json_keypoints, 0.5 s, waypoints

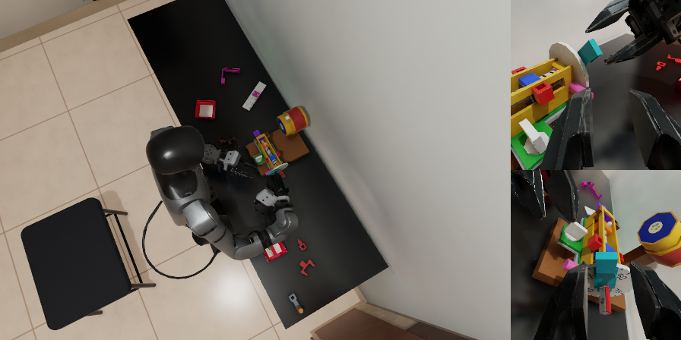R 269 -83 142, 19 95 -24, 70 4 71, 33. L 219 -32 126, 68 -72 -13, -72 -69 0, 29. Camera 87 -322 1257, 12 25 -96, 90 -44 0
{"right": {"points": [247.0, -197.3, 171.3, 250.9, -84.3, 123.3, 287.9, -81.9, 160.9]}, "left": {"points": [137.4, 53.9, 141.7, 201.7, -49.0, 125.8, 236.9, -15.5, 125.8]}}

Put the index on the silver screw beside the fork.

{"right": {"points": [230.6, -243.8, 203.5, 245.2, -174.6, 102.9, 289.1, -162.7, 131.9]}, "left": {"points": [137.4, 53.9, 141.6, 201.7, -49.0, 125.7, 236.9, -15.6, 125.7]}}
